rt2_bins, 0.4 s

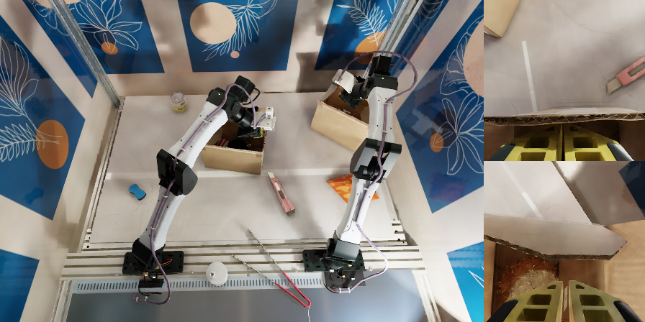R 575 -390 202, 61 26 -75, 73 -56 39, 3. L 400 -73 201, 3 -60 -80, -96 20 -19, 0. Camera -169 -5 998, 50 0 -87, -1 -100 -1

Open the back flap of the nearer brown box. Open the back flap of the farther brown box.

0 122 106 134 133 129 101 229 124 157 130 131 137 124 255
